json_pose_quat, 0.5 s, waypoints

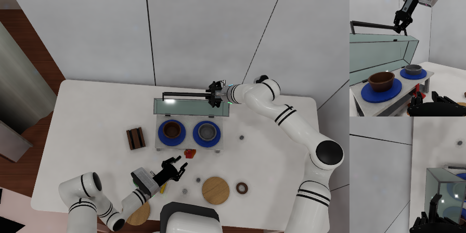R 546 -99 288, 43 32 -85, -90 3 -44, 18. L 340 -2 120, 66 -70 -26, -73 -68 0, 29. Camera 35 32 1284, 39 -1 -92, 0 -100 1
{"right": {"position": [0.546, -0.099, 0.288], "rotation": [0.274, -0.696, 0.662, -0.047], "gripper": 0.018}, "left": {"position": [0.340, -0.002, 0.120], "rotation": [0.241, 0.729, -0.318, 0.557], "gripper": 0.029}}

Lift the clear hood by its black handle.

{"right": {"position": [0.546, -0.099, 0.290], "rotation": [0.275, -0.696, 0.662, -0.046], "gripper": 0.033}, "left": {"position": [0.335, 0.028, 0.125], "rotation": [0.243, 0.729, -0.317, 0.556], "gripper": 0.030}}
